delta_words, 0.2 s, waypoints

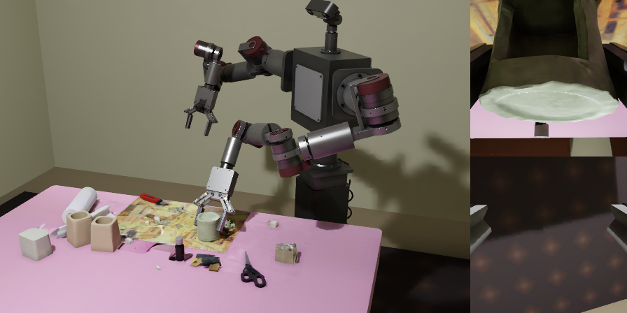R -168 725 2285, -28 95 -11, -86 -20 47, 82. L -88 829 1601, -29 78 -55, 89 1 -45, 70. Camera 869, 0 34 94, 100 0 0

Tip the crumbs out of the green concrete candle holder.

R right 0 L right 0 open 13
